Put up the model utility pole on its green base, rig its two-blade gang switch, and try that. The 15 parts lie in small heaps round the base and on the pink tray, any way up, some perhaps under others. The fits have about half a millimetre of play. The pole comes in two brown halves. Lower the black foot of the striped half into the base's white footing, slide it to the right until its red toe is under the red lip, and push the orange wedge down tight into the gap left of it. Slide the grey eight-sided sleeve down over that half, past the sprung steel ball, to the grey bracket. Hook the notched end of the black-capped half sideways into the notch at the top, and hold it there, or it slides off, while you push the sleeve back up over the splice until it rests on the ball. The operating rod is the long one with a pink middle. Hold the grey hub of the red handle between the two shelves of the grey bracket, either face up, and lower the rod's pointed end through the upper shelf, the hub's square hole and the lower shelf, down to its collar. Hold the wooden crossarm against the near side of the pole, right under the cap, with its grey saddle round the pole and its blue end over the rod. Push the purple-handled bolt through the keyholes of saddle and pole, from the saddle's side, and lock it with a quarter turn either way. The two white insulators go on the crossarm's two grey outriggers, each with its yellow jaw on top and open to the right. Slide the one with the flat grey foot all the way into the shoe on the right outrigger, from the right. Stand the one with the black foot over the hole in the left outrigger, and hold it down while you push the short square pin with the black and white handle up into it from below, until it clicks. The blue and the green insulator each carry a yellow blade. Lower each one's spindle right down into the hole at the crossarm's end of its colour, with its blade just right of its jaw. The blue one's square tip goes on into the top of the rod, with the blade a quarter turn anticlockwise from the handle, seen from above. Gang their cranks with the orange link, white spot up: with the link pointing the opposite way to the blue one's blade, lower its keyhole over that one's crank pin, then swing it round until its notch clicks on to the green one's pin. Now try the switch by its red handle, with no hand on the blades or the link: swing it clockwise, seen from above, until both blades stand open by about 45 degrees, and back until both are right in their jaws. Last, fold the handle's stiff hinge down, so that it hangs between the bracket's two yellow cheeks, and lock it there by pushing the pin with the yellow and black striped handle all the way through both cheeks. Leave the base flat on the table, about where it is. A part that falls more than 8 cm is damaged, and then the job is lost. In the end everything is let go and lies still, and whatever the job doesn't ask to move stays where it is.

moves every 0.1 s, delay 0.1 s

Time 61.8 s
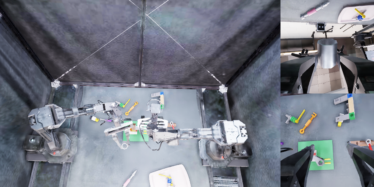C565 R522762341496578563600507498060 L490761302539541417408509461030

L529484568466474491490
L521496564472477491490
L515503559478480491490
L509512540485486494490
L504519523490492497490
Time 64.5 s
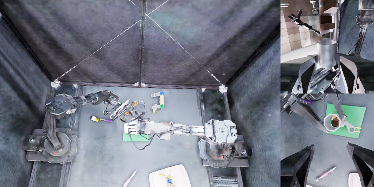C565 R499761322475594521596522517060 L499761329570500428428499430030

R493514491494496498500
R494506497497498500500
R495503500
R495502501
R496502501
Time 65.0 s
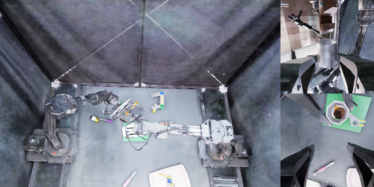C565 R498764319476596516596521519060 L499761329570500428428499430030

R496502501
R497501500
hold
hold
hold
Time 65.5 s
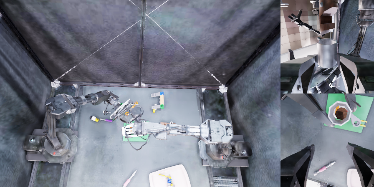C565 R497764319475596515596522519060 L499761329570500428428499430030

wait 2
L501502499
L501505498500501499490
L501504497
L501502497
L501499497
L501499497
L501499497
L501499497
L500498498
hold
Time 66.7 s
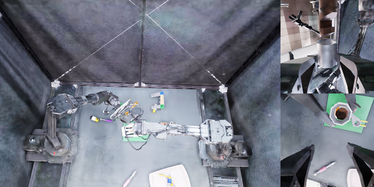C565 R497764319475596515596522519060 L500762329569500428428499431030

hold
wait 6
L501503501
L501505503
L501507503
L500507503
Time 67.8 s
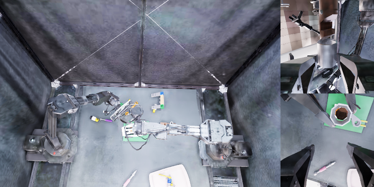C565 R497764319475596515596522519060 L500763329569500428428499431030

L500507502
L500506501
L500505502
L500503502
L500501502
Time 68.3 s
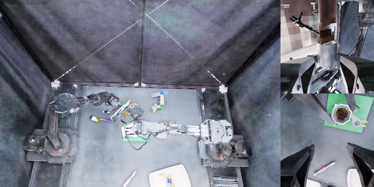C565 R497764319475596515596522519060 L500766329569500428428499431030

L499501502
L499501502
hold
L500506501
L500512501
L500516501
L499517501
L500517500
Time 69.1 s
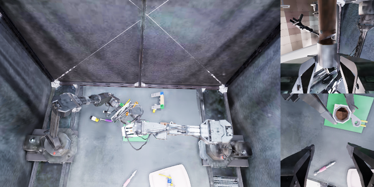C565 R497764319475596515596522519060 L500770329569500427427500431030

L499517500
L499520500
L500525500
L500523501
L500522501
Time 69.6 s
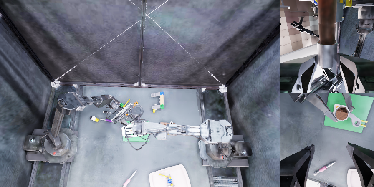C565 R497764319475596515596522519060 L500778329569499428428500431030

L500518500
L499514500
L499508500
L499505500
L499505500
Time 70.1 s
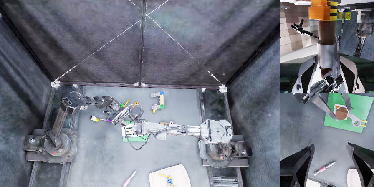C565 R497764319475596515596522519060 L500782329569499428428499431030

L500505500
L500505500
L500506500
L499506500
L500506500
L500506500
L499506500
L499506499
L499506499
L499506499
L499508499
L499509499
L499509499
L499509499
L500510499
L500510499
L499510499
L499509499
L500509498
L500509499
L499510499
L499510499
L499510499
L500510498
L500510499
L499512499
L499514499
L499513499
L499513498
L500513498
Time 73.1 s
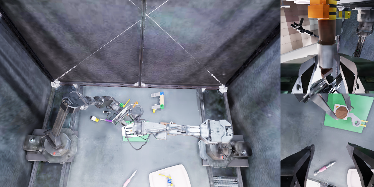C565 R497764319475596515596522519060 L500782330569497428428499431030

L500513498
L500513498
L499514498
L499514498
L499514498
L499513498
L499513498
L499514498
L499514498
L499513498
L499513498
R511509503500501496473 L499513498
R522517506501501492473 L499513498
R543525509501500485483 L499513498
R558527510502500481500 L499513498
R570527511502500478500 L499513498
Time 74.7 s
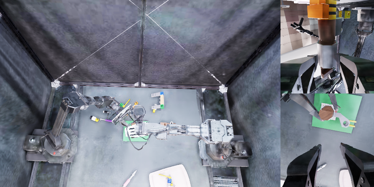C565 R509774321491598516598506519033 L500782330569497428428499431030

R575527510502500477500 L499513498
R577529511502499477500 L499513498
R577531511502499478500 L499513498
R573535512502500480500 L499514498
R570538512501500481500 L499513498
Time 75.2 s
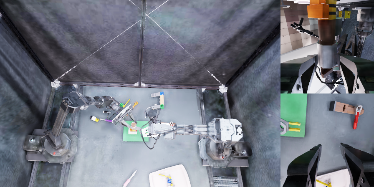C565 R541788326524595518594472519033 L500782330569497428428499431030

R558537511501500486500 L499513498
R549535510501500489500 L499513498
R534529508501500494500 L499513498
R524524506500500496500 L499513498
R514515503 L499513498
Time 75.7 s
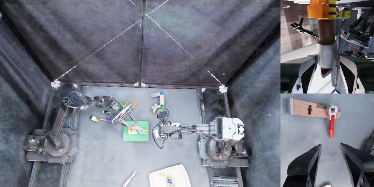C565 R559801330537591519589460519033 L500782330569497428428499431030

R509508501 L499513498
R506504500 L499513498
R506504500 L499513498
R506504500 L499513498
R506503500 L499513498
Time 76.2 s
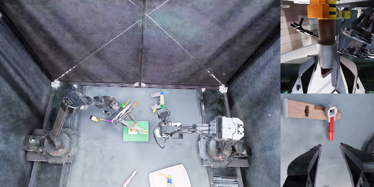C565 R560803330537591519589459520033 L500782330569497428428499431030

R505502500 L499513498
R503501500 L499513498
L499513498
L499513498
L499513498
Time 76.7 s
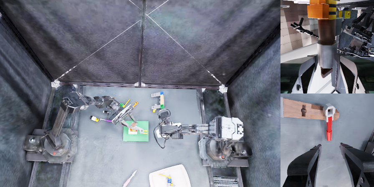C565 R561803330539590519589458519033 L500782330569497428428499431030

L499513498
L499513498
R502497500498498505500 L499513498
R503494500495496510500 L499513498
R503488501493492519500 L499513498
R504484501492490524500 L499513498
R503489502494490525500 L499513498
R502496502497491523500 L499513498
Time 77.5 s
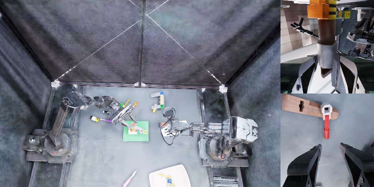C565 R564800330514598513593482532033 L500782330569497428428499431030

R500506502499495515500 L499513498
R498512502500497508500 L499513498
R497509500500498503500 L499513498
R497505500 L499513498
R498502500 L499513498
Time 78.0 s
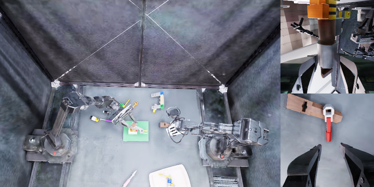C565 R564803331501599512593495536033 L500782330569497428428499431030

R498501500 L499513498
R498501500 L499513498
R498501500 L499513498
L499513498
L499513498
L499513498
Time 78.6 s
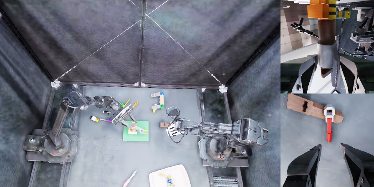C565 R564803331501599512593495537033 L500782330569497428428499431030

L499513498
L499513498
L499513498
L499513498
R499508501 L499513498
R498516502499500501500 L499513498
R500521502 L499513498
R502521503 L499513498
R502519502 L499513498
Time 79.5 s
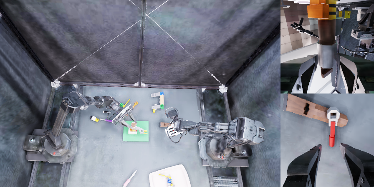C565 R563809332499599511593496537033 L500782330569497428428499431030

R502517502 L499513498
R503511501 L499513498
R504505501 L499513498
R504502500 L499513498
R504502500 L499513498
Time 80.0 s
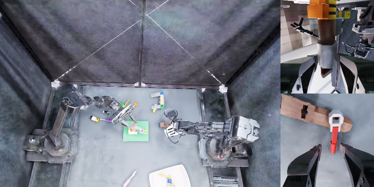C565 R563813332499599511592496538033 L500782330569497428428499431030

R503501500 L499513498
R504501500 L499513498
R503501500 L499513498
L499513498
L499513498
L499513498
L499513498
L499513498
L499513498
R499500500500500501468 L499513498
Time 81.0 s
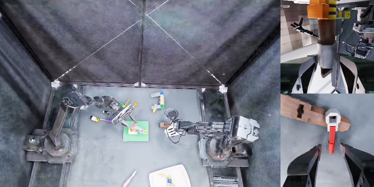C565 R564813332500599511593496537033 L500782330569497428428499431030

R499500500500500501468 L499513498
R500500500500500500481 L499513498
R500499500500500500490 L499513498
R500499500500500500490 L499513498
R500499500500500500490 L499513498
R501490500 L499513498
R501480500 L499513498
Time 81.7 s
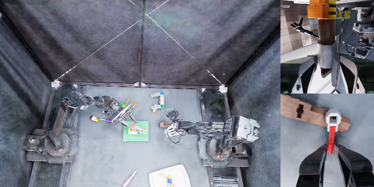C565 R564813332500599511593496537011 L500782330569497428428499431030

R499472500 L499513498
R497470501 L499513498
R496479501 L499513498
R495489501 L499513498
R495495501 L499513498
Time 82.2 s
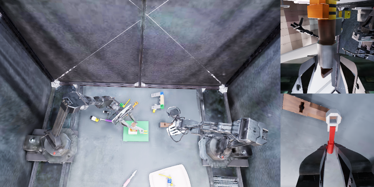C565 R565804332501599511593495537011 L500782330569497428428499431030

R495496502 L499513498
R495496502 L499513498
R495497501 L499513498
R496497501 L499513498
R498499501 L499513498
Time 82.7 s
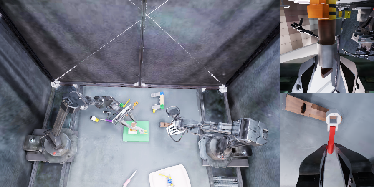C565 R564803332500599511593496537011 L500782330569497428428499431030

L499513498
L499513498
L499513498
L499513498
L499513498
R489498493498507502490 L499513498
R479496485495513504490 L499513498
R465493470491521505490 L499513498
R456490459489526506490 L499513498
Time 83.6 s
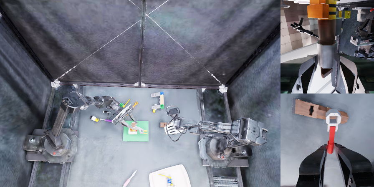C565 R557801329496600507598502522011 L500782330569497428428499431030

R451488448486529505490 L499513498
R450488443484529504490 L499513498
R452494439482528502490 L499513498
R455499436481527501490 L499513498
R463512441483523499490 L499513498
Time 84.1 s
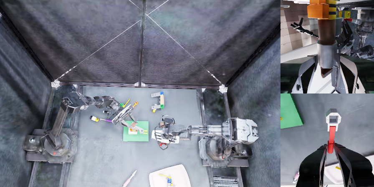C565 R535797306488599488596509473011 L500782330569497428428499431030

R469521447485519498490 L499513498
R480528463490513498490 L499513498
R487530475494508498490 L499513498
R495529487497503499490 L499513498
R499528493 L499513498
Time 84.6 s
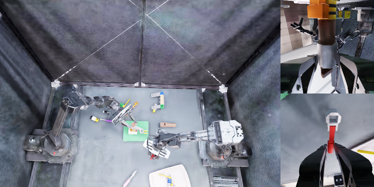C565 R525807292485596478588503454011 L500782330569497428428499431030

R502523496 L499513498
R505521496 L499513498
R507514496 L499513498
R507509496 L499513498
R507505496 L499513498
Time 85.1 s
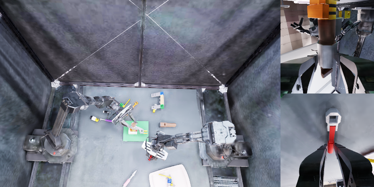C565 R524813292484596477588504453011 L500782330569497428428499431030

R507505496 L499513498
R507505496 L499513498
R507505496 L499513498
R506504496 L499513498
R504502498 L499513498
R502501499 L499513498
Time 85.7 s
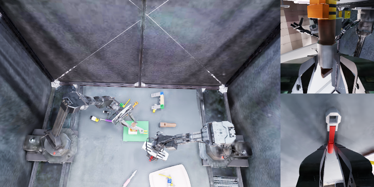C565 R526814291485596477589502454011 L500782330569497428428499431030

R502501499 L499513498
L499513498
L499513498
L499513498
L499513498
R500500500500500499514 L499513498
R500500500500500499514 L499513498
R500500500500501500511 L499513498
L499513498
R498499500 L499513498
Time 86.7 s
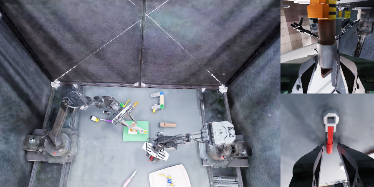C565 R526815291486596477589501454023 L500782330569497428428499431030

L499513498
L499513498
R500493502 L499513498
R501486504 L499513498
R502476506 L499513498
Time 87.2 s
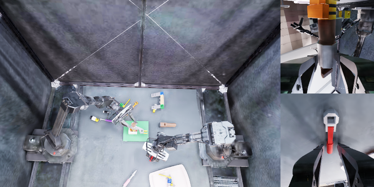C565 R527814291487596477588501453023 L500782330569497428428499431030

R501468509 L499513498
R500468510 L499513498
R499470511 L499513498
R497480508 L499513498
R496487506 L499513498
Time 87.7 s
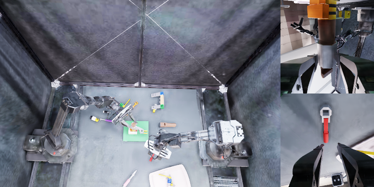C565 R529804292488596476589500454023 L500782330569497428428499431030

R495493505 L499513498
R495493505 L499513498
R494493505 L499513498
R494493505 L499513498
R496495503 L499513498
R498497502 L499513498
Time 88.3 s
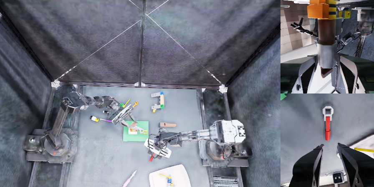C565 R528803293487596477589501453023 L500782330569497428428499431030

R499498501 L499513498
L499513498
L499513498
L499513498
L499513498
L500508499501500501514
L500503500501500501511
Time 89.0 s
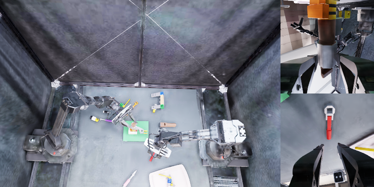C565 R528802294486596477588502453023 L500782330569497428428499431031

L500503499501500501508
L499505499
L499505499
L500505499
L500505499
L499505499
L500505499
L500505499
L499505499
L499505499
L500505499
L500505499
L499505499
L499505499
L500505499
L500505499
R500486500500499504500 L495503505500500501504
R502473499500499508500 L490501510
R504469499500500509500 L482501519
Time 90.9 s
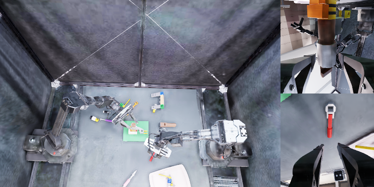C565 R527798294481596477588506454023 L499782330568497427427499432043

R507473500500500508500 L475502527
R506486500500500504500 L480496527501499498500
R505497500 L487491522501499496500
R503502500 L498476518503500490500
R504504500 L505464516505501486500
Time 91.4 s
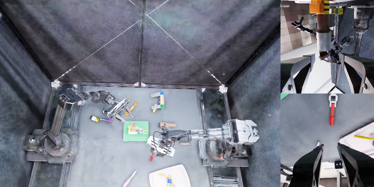C565 R528790294474594477588513453023 L493779340569495428428503431043

R504504500 L511444517509501479500
R504504500 L514427516512502474500
R503504500 L514414510515504469500
R502503500 L513411502517505468500
L511410489522508466500
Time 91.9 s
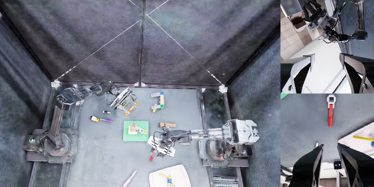C565 R529791293475594477588512454023 L498753347562482424433539437043

L509410481526509465500
L511424472532509467500
L514437467536508469500
L525473470541504477500
L534501476545500483500
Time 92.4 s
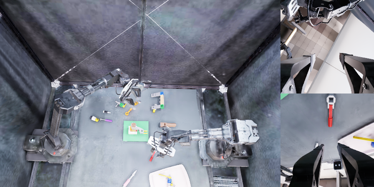C565 R529791294475594477588512454023 L505730339545498411456586475043

L540532489545495490500
L542552500544492494500
L539567511541492498500
L535571518539493499500
L528573522539495500500
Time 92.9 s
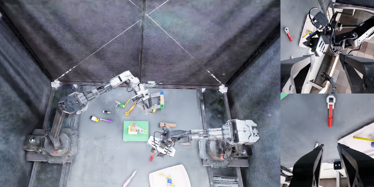C565 R529791294475594477588512454023 L521754340553547429462588530043

L524573524540497500500
L519575524542501499500
L517577524544505499500
L515569519545509498500
L514562513545512496500
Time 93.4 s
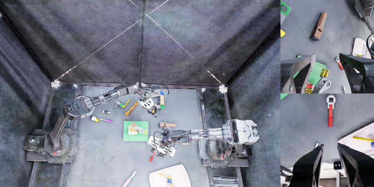C565 R529791294475594477588512454023 L529787351552579469466553577043

L517547501543516493500
L519536490541519491500
L524522478533519489500
L529513470526517488500
L526511479515510491500
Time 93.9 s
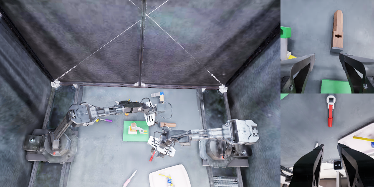C565 R529791294475594477588512454023 L539803347559581498495506600043

L521513489507504495500
L512508499503501497500
L509497504502500497500
L507490504502499496500
L506490505502499497500
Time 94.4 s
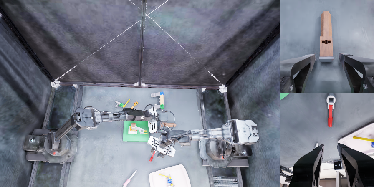C565 R529791294475594477588512454023 L543809343560580499499501600043

L506489504502499497500
L505490504502499497500
L504491503
L503493502
L502493501
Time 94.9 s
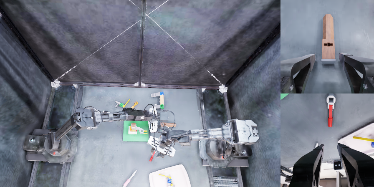C565 R529791294475594477588512454023 L543808344562579501499500600043

L502494500
L501494500
L501494500
L501495500
L501496499
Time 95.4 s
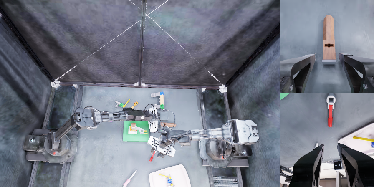C565 R529791294475594477588512454023 L544807345562578502498499600043

L501497499
hold
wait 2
L506506499
L511513498499501500500
L513520498
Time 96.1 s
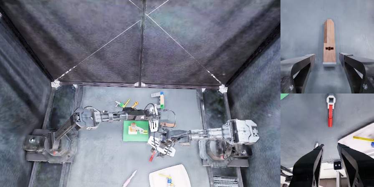C565 R529791294475594477588512454023 L546805345564577502498499600043

L510530498
L508530497499501503500
L506527497
L502522498
L499519499
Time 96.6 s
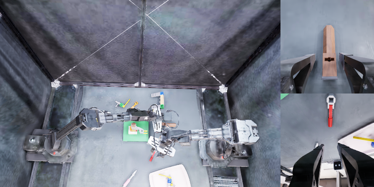C565 R529791294475594477588512454023 L551810345565576501499499600043

L498515498
L497515498
L496516498
L496516498
L497512498
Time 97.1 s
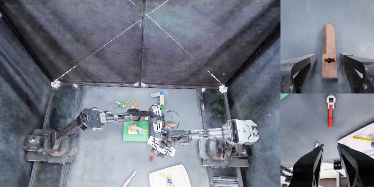C565 R529791294475594477588512454023 L551812344564577501499500600043

L498507499
L499504500
hold
hold
hold
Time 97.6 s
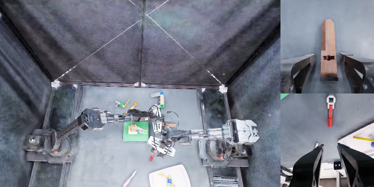C565 R529791294475594477588512454023 L551814344563578500499500600043

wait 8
L499500500500500500460
L499500500500500500460
L499500499500500500472
L500500500500500500478
L500500500500500500478
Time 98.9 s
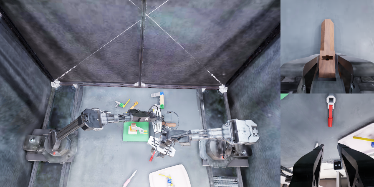C565 R529791294475594477588512454023 L551814344563578500499500600024

L499500500500500500478
L500490500
L500481499
L501470500
L502461500
L505464500
L505472501501500497490
L504482500
